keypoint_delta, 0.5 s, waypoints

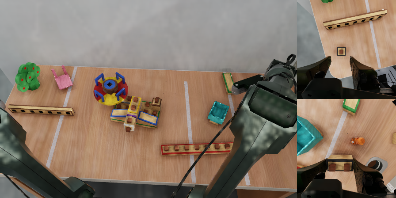R 342 680 408, -1 100 -2, 92 2 39, 63. L -460 641 332, 7 96 25, 96 0 -29, 53. Camera 712, 0 81 58, 100 0 0

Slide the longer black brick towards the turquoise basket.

R467494484541501516462498492 L501500499502501500494499504
